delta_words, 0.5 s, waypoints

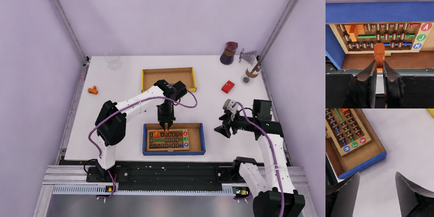R 235 795 368, -77 47 42, 48 1 88, 58. L -1 856 379, 2 100 -3, 100 -2 2, 9. Camera 966, -2 87 49, 100 2 0

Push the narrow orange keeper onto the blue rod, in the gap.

R right 0 tipaway 0 open 1 L right 13 down 8 near 39 tipnear 6 ccw 1 tipleft 2 close 9
